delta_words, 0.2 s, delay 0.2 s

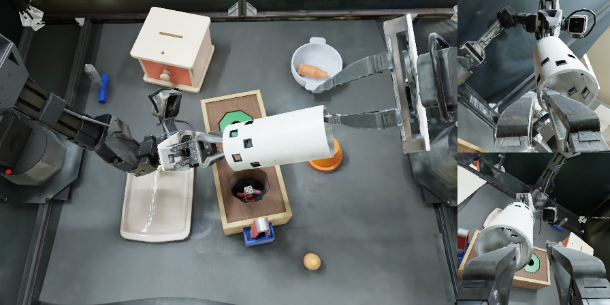R 111 366 211, -91 42 2, -19 -46 87, 29. L 6 469 198, 91 -42 -2, -38 -78 -49, 5. Camera 696, -3 93 37, 100 4 0

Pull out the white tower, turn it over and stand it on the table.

R right 0 tipaway 0 close 29 L right 0 tipaway 0 close 5
